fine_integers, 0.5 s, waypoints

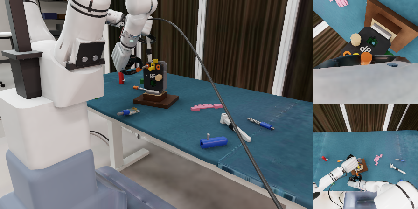R 352 48 171, 77 -17 -61, -32 72 -61, 16, tips -8 100 115, -25 114 146, -24 69 86, -40 74 73, -55 78 62. L 450 87 265, 68 16 -71, 27 -96 4, 13, tips -13 98 114, 3 114 148, 10 72 83, 28 75 80, 45 79 71. Camera -314 -648 377, 70 63 -35, 67 -74 0
35157,4847,17054,-7499,21673,-5901,1550,-816,10029,11524,-2543,11380,14640,-2387,6879,8598,-3953,7440,7345,-5527,7751,6204,45011,8667,26531,-28186,-4152,-11588,1323,-1319,9796,11391,307,11417,14806,1020,7240,8318,2842,7524,7986,4500,7948,7066

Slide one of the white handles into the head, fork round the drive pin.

35869,5066,17040,-7504,21670,-5899,0,-828,10011,11564,-2545,11421,14653,-2386,6880,8596,-3952,7440,7344,-5527,7751,6203,45011,8666,26514,-28180,-4136,-11589,0,-1310,9767,11460,306,11348,14782,1020,7240,8316,2842,7524,7986,4500,7948,7065
